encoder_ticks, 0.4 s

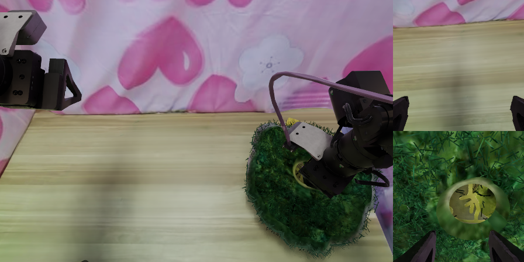R joints 5 79 56 -59 1 -42, 250 -212 131, 14 -1 -99, 72 -68 11, 46. L joints 12 74 92 -80 6 10, 270 272 324, 47 -1 -88, 1 -100 1, 90. Camera 55 5 578, 54 8 -84, 9 -100 -4
2105,2943,2682,1376,2062,1567,46,2189,2891,3091,1133,2118,2167,90

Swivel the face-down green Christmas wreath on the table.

2108,2974,2647,1440,2062,1563,46,2189,2891,3091,1133,2118,2167,90
